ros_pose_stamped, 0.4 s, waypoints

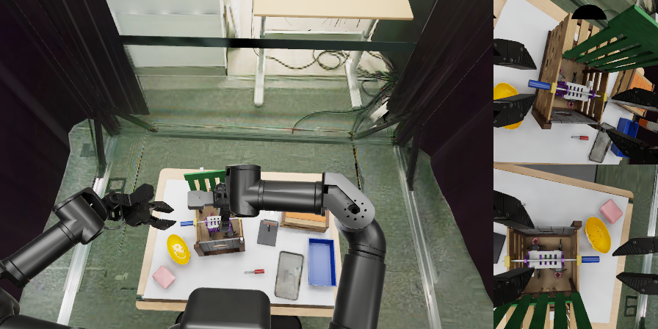R 405 60 248, -3 20 -98, 99 15 0, 62. L 411 243 219, 17 -53 -83, -94 -34 2, 40. Camera 65 -44 1292, 47 2 -88, 4 -100 0
right_pose: {position: {x: 0.4053, y: 0.0601, z: 0.2483}, orientation: {x: -0.648, y: -0.755, z: -0.066, w: 0.077}}
right_gripper: {position: 0.0621}
left_pose: {position: {x: 0.4112, y: 0.2427, z: 0.2190}, orientation: {x: 0.784, y: -0.550, z: 0.232, w: 0.173}}
left_gripper: {position: 0.0398}

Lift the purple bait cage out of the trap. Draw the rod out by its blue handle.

right_pose: {position: {x: 0.4289, y: 0.0794, z: 0.2035}, orientation: {x: -0.649, y: -0.754, z: -0.066, w: 0.075}}
right_gripper: {position: 0.0627}
left_pose: {position: {x: 0.4078, y: 0.2258, z: 0.1780}, orientation: {x: 0.726, y: -0.617, z: 0.231, w: 0.195}}
left_gripper: {position: 0.0401}
